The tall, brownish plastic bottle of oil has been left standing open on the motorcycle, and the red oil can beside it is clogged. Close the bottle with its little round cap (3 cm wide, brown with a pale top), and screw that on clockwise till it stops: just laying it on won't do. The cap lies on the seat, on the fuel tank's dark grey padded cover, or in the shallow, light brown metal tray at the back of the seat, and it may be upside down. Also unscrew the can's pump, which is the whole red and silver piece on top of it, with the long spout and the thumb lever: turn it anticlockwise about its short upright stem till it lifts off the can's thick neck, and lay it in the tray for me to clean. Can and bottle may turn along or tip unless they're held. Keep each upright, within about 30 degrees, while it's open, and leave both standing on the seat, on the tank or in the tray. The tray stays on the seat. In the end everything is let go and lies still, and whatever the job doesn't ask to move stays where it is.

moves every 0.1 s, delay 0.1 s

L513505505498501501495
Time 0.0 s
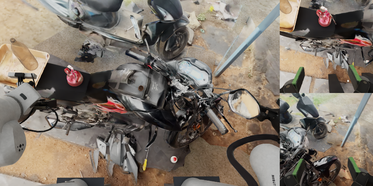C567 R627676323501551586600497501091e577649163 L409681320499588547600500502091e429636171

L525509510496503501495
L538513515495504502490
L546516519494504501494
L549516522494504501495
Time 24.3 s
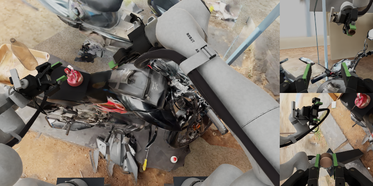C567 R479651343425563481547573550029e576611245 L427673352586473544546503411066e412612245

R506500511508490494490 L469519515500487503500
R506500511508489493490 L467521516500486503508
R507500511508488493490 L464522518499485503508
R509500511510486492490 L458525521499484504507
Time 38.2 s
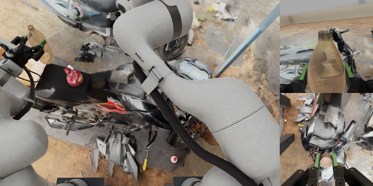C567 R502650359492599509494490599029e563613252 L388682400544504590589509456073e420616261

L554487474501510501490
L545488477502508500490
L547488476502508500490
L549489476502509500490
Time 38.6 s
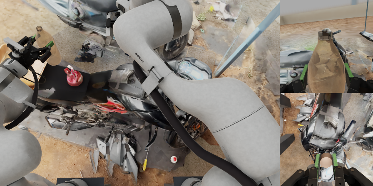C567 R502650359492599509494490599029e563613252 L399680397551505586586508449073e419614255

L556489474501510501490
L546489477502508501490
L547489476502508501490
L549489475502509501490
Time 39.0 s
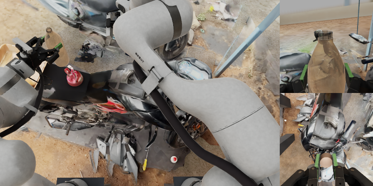C567 R502650359492599509494490599029e563613252 L410679394557505582581508442073e417613250

L554491473502511501490
L545491476502509501490
L546492475502509501490
L548494475501509501490
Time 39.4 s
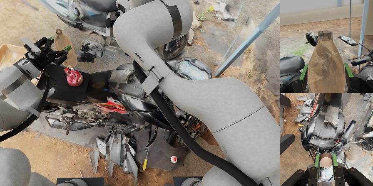C567 R502650359492599509494490599029e563613252 L422678391564505577576509436073e416612246

L554494473501510501490
L544494476501508501490
L545494475502509501490e493498477
L546495474502510501490e494498479
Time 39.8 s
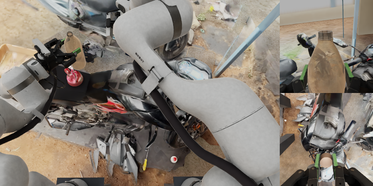C567 R502650359492599509494490599029e563613252 L434678388570506571571508430073e415612244

L551496472502511501490
L541495474502509500490
L542494473502509500490
L544493472502510500490
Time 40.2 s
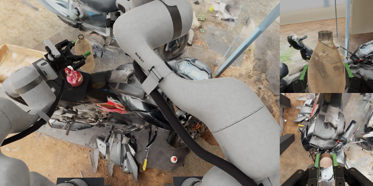C567 R502650359492599509494490599029e563613252 L445679386575507566565508425073e416612244

L552493470502512500490
L543493472502510500490
L544493472502510500490
L545494471502511500490
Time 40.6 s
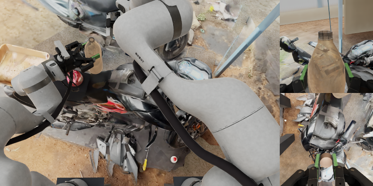C567 R502650359492599509494490599029e563613252 L456680382580507560559508420073e417611244

L550494470502512500490
L554495469502512500490
L555497469502512500490
L550498471502511500490
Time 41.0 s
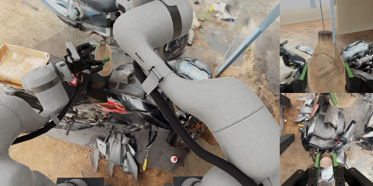C567 R502650359492599509494490599029e563613252 L469680379585508552551509415073e419611244

R500502500500493500490 L549499471502510500490
R500504500501487499490 L549500473502509500490
R500505501501485499490 L543500476502508500490
R501508501501481499490 L544503477502507499490
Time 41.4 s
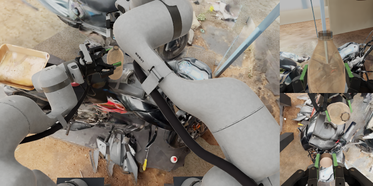C567 R502650359492599509488490599029e563613252 L482681373589508544543508410073e420611244

R501510502501478499490 L545505478502507499490
R501510502501482499490 L535505483502505499490
R501513502501482499490 L534508485502504499490
R500514503501480499490 L533510488502503499490
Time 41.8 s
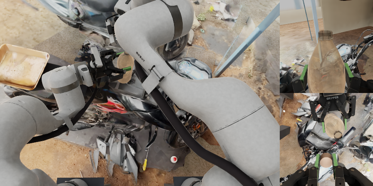C567 R502650359492599509470489595029e564613252 L493682369592509537537508407073e422611245

R499513503501484500490 L526508490502502499490
R499516505502484500490 L524509491
R499519506502483500490 L520510492
R499523506502481500490 L516511493
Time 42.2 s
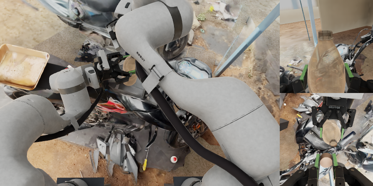C567 R502653359492599507455490589029e564613252 L500685367593509535535508407073e424612247

R500523506502481500490 L514512493
R500520505502485500490 L511509493
R499517505502487501490 L509507493
R499515504501489501490 L507505493503501498490
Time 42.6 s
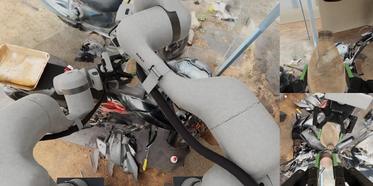C567 R503657360492599507441490580029e564613252 L502688367593509535535508407073e426612248

R499515504501489501490 L506505493
R499513503501491501490 L506506494
R499514504502493501490 L505506494
R498515504502494501490 L504506495
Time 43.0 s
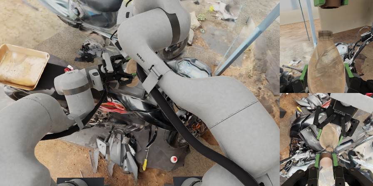C567 R503660361491599506435489575029e564613252 L502688366593508535534509406073e427612249

R499513503502495501490 L504505495
R499511502501496500490 L504505495
R500508502 L504505495
R500506502 L503506495
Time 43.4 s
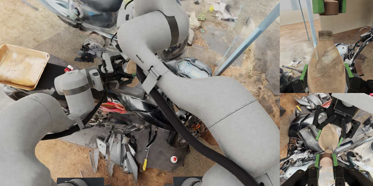C567 R502662361491599506433489573029e564613252 L503688366593507535534509406073e427612249

R500506502 L503506495
R500506502 L502506496
R500505502 L502505497
R500504501 L502505497
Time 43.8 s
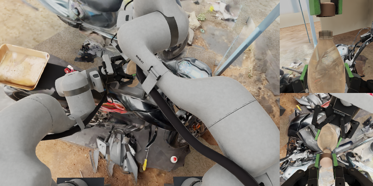C567 R502663361491599506432489572029e564613252 L503688366593505535534510407073e427612249

L502505498
L501505498
L501505498
R501498499 L501505498
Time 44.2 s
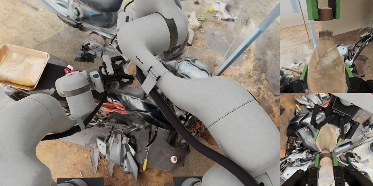C567 R502664362491599507431489572029e564613252 L503688366594505535534511407073e427612249

R501498499 L500505498
R501498499 L500505498
L500505498
L500505498
L500505498
L500505498
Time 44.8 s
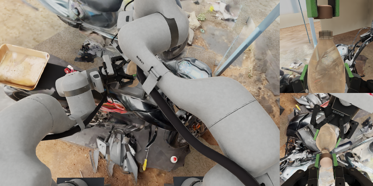C567 R502663362490599507431488571029e564613252 L503688365594505535534511407073e427612249

L500505499
R501505499500500501490 L500505499
R502508500501500502490 L500505499
R501511500 L500505499
R501512500 L500505499
R500511500 L500505499
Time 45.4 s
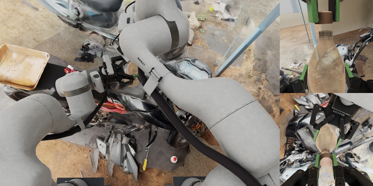C567 R502665362489599507431487572029e565613251 L503688365594505535534511407073e427612249

R499511500 L500505499
R499511501 L500505499
R499511502 L500505499
R500509502 L500504499
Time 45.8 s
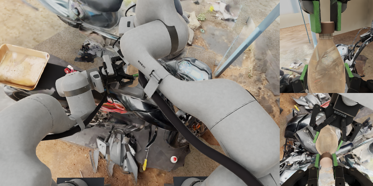C567 R502669362489599507431487571029e566613250 L504688365594505535534511407073e427612249

R500508502 L500504499
R500510502 L500504498
R499512502 L500504498
R499512502 L500504498
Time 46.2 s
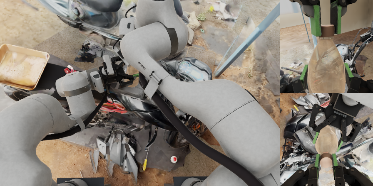C567 R502670362488599508431486571029e566612250 L503689366593506535534511407073e427612249

R499511502 L500503498
R499511502498515500490 L500503498
R499511502496530502490 L500503498
R499511502494543503490 L500503498
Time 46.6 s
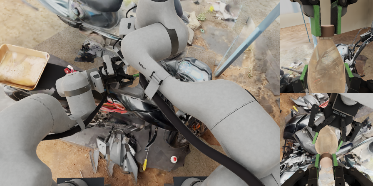C567 R502670362488599508436486575029e566612250 L503689366593506535534511407073e427612249

R500512502494549503490 L500503498
R500512502495536502490 L500503498
R500512501497522501490 L500503498
R500512501498511500490 L500503498
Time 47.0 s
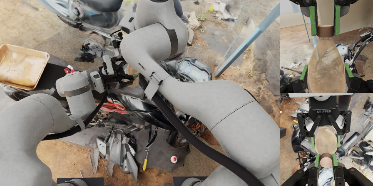C567 R502670362488599509470488594029e566612250 L503689366593506535534511407073e427612249

R500512501498506499490 L500503498
R500512501499505499490 L500503498
R500512501499504499490 L500503498
R500511501499503499490 L500502498
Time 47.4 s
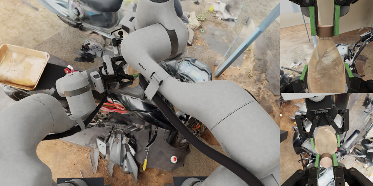C567 R502670362487599509475488596029e567612250 L503689366593506535534511407073e427612249

R500511501 L500502498
R500511501 L500502498
R500511501 L500502498
R500511501 L500502498
R500511501 L500502498
R500511501 L500502498
R500511501497519500490 L500502498
R500511501494536502490 L500502498
R500511501493549503490 L500502498
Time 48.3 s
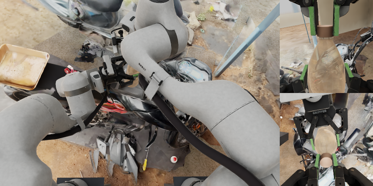C567 R502670362487599509484489598029e567612250 L503689366593506535534511407073e427612249

R499511501492555503490 L500502498
R499510502492557504490 L500502498
R499508502492557504490 L500502498
R499507501494540502490 L499502498
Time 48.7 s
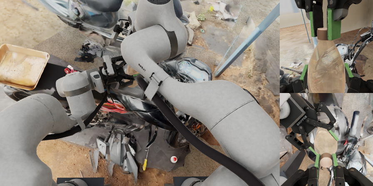C567 R502671362487599509538496592029e567612250 L504689365593506535534511407073e427612249

R499507501496523501490 L499502498
R499507501497511499490 L499502498
R498507501498505499490 L499502498
R498507501498503499490 L499502498
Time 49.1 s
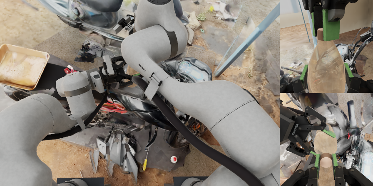C567 R502672362487599510560500580029e567612250 L504689365593506535534511407073e427612249

R498507501498502499490 L499502498
R498507501498502499490 L499502498
R498506501 L499502499
R498506501 L499502499
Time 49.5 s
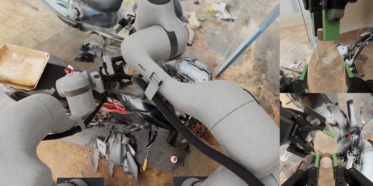C567 R502672362487599509561500579029e567612250 L504689365593506535534511407073e427612249

R498506501 L499502499
R499506501 L499502499
R499506501 L499502499
R499506501 L499501499
R499506501496518500490 L500501499
R499506501494535502490 L500501499
R499506502493548503490 L500501499
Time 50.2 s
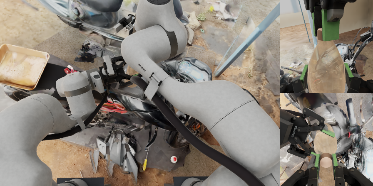C567 R502672362487599509568502573029e567612250 L504689365593506535534511407073e427612249

R499506502492553503490 L499501499
R499506502492555504490
R499506502492556504490
R499506502492557504490
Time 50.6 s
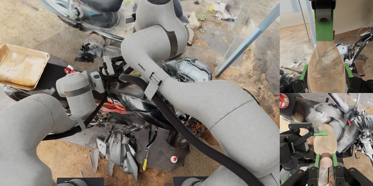C567 R502672363487599510596510527029e566612250 L504689365593506535534511407073e427612249

R499506502491558504490
R499506502491558504490
R498506501491559504490
R498506501493542502490
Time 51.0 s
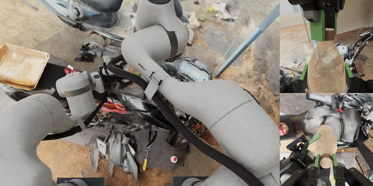C567 R503672363487599510594515469029e566612250 L504689365593506535534511407073e427612249

R497505501495525501490
R497505500497512500490
R496505500498506499490
R496505500498504499490
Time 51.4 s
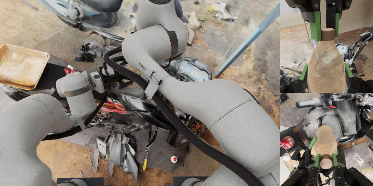C567 R503672363488599509582516445028e566612250 L504689365593506535534511407073e427612249

R496505500498503499490
R496505500
R496505500
R496505500
R496505500
R496505500
R496505500
R496505500
R498503500 L500500499
R499502500
R499502500498502499522
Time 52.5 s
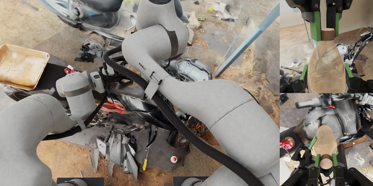C567 R503672363488599509581516444028e566612250 L504689365593506535534511407073e427612249

R499502500498502499522
R499502500498501499522
R498499502499501499512
R499494503
